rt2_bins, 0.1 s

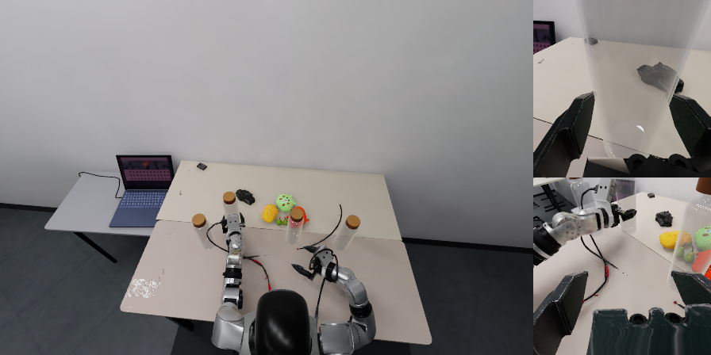R 256 -70 161, 47 82 -33, 84 -53 -12, 82. L 452 215 90, 95 26 -19, 26 -96 -2, 63. Camera -86 37 1017, 64 3 -77, 6 -100 0

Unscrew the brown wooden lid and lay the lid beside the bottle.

0 127 138 137 131 125 130 0 125 125 127 128 128 123 187
